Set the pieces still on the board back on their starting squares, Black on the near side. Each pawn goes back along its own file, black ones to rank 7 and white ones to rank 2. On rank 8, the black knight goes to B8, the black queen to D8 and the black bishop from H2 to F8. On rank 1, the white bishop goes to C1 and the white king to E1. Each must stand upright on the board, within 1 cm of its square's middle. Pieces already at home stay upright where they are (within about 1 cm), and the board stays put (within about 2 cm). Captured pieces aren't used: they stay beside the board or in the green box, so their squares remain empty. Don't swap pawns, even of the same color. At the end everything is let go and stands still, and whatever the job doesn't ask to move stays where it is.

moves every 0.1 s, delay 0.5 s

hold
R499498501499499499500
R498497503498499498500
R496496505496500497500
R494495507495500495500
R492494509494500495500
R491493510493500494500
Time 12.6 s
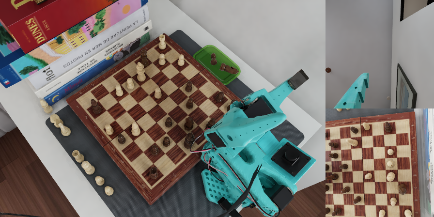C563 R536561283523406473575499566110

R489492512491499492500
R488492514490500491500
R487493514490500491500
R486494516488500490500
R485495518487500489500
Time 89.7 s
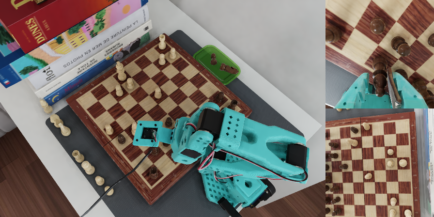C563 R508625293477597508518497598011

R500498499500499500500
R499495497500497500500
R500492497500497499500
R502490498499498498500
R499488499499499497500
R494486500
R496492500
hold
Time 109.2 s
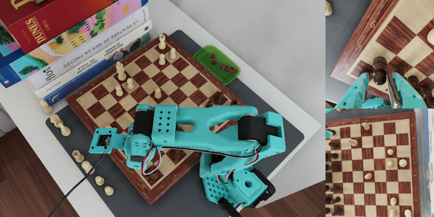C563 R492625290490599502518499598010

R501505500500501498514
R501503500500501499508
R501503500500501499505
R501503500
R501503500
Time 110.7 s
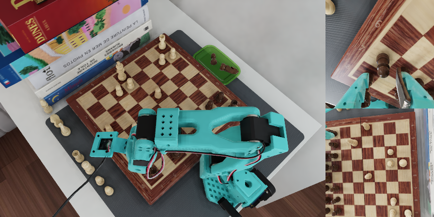C563 R492626289488599502517500599017

hold
R498500501
R492498505500503501500
R485497511500505502500
R480499516500507501500
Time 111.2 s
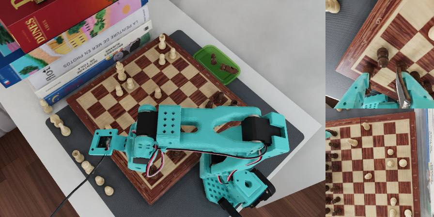C563 R493623289488599502517500599017

R478501522501508501500
R478503526501508501500
R478504527501508502500
R481506526501507502500
R487507522501505501500
R493506515500504500500
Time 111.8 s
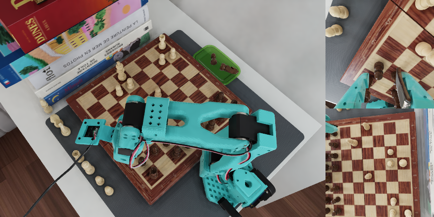C563 R486621292485599504524500597017

R497504508
R499503504
R500503504
R500502504
R500502504
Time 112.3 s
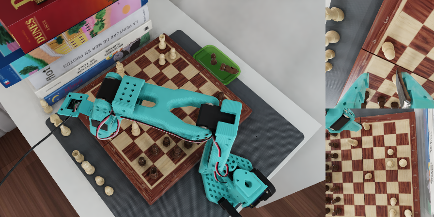C563 R477622303482598507534500594017

R500503503
R501503503
R501503503
R501503503
R501503503
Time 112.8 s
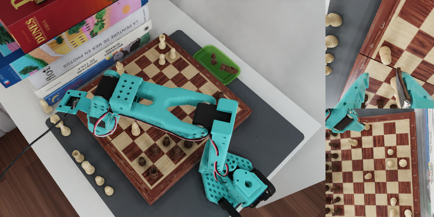C563 R476622304481598507535500594017

R501503503
R501503503
R501503503
R501503503
R500503503
R501503503
R501503503
R500503503
R500502503
R501503503
R501503503
R500502503
R500502503
R501503503
R501503503
R501503503
R501506503500500498500
R501509503
R501511503
R501512504
R501512504
R502512504
R502510503
R501509504
R501508504
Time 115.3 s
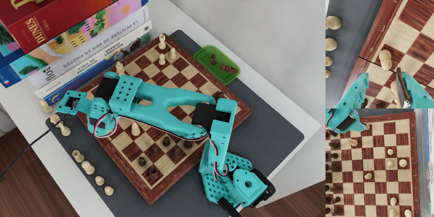C563 R476624304480598508535500594017

R502508504
R502507505
R503505505500501498482
R502504503500501498482
R502504502500500498490
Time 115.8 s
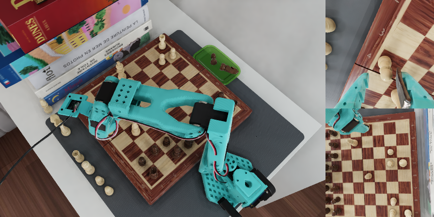C563 R475627305480598508535500594017

R502504502500500499491
R502504503500501498491
R501499503500501499491
R500493503500500501491
R500493505500501500491
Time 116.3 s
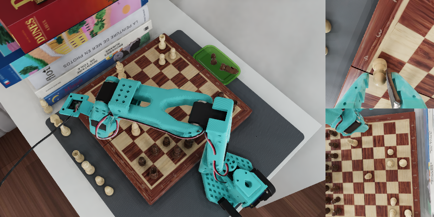C563 R476628305481598508535500594010

R500495506499502497491
R500498506
R501502504
R502503503
R502503503
R502503503
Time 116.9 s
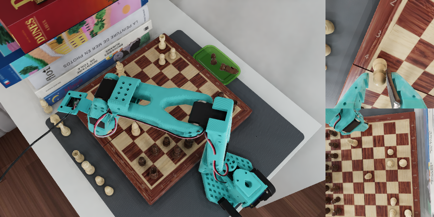C563 R475625306480598508536500593010

R503504503
R503504503
R502503503
R501502503
R503504503
R503504502
R502503502
R501503503
R501502503
R502503503
R502503502
R502503502
R503503503
R502503502
R502503502
R503503503
R503503503
R502503502
R502503502
R502503503
R499501506500502499491
R496499510500503499491
R495501513500504499491
R496504514500504499491
R497504514499505498491
R497504514499507498491
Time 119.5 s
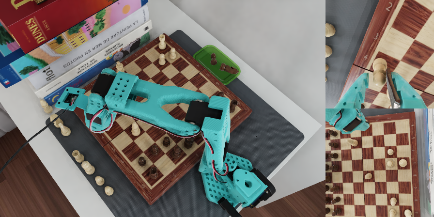C563 R474624306481598508537500593010

R496505514499507499491
R496505514499506499491
R497506514499506498491
R496508513499506499491
R499507509499505499491
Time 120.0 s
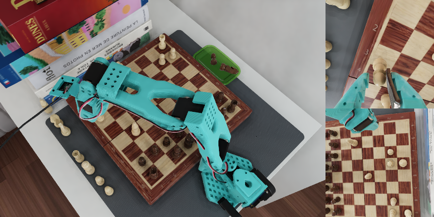C563 R471623312480598509542500591010

R501509506499504498491
R501511505499504498491
R502511504499503498491
R502506504
R501502505500503501491
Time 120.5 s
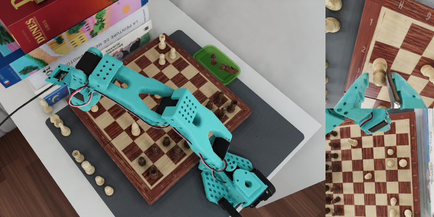C563 R468624317480597511548500588010

R501502504
R501504504
R501502504500502500514
R501501504500502501507
R502502503500502500505
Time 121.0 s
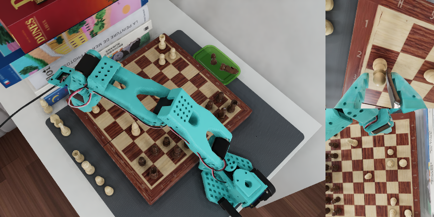C563 R468627317483598510550500587010

R501501504
R500500504
R502502503
R501502501500500499500
R500501498
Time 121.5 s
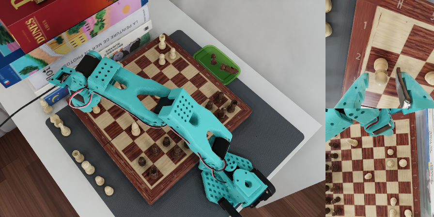C563 R468628318482598510551500586017

R499502497499499499500
R500503498
R501497499500500499500
R501490499501500501500
R501491499501500502500
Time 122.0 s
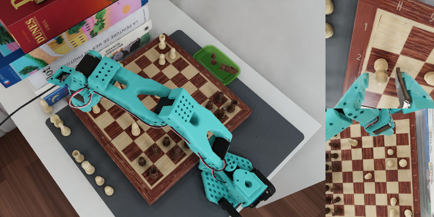C563 R467627318481598511551501586017

R501492499
R501494500
hold
R500503499
R500503500
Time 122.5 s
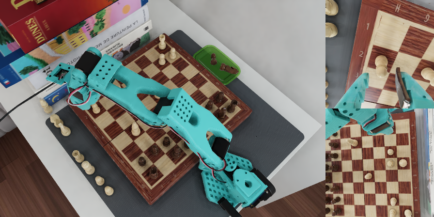C563 R467624318480597511551501586017

R501503500
R501503500
R501503500
R501503499
R501504500
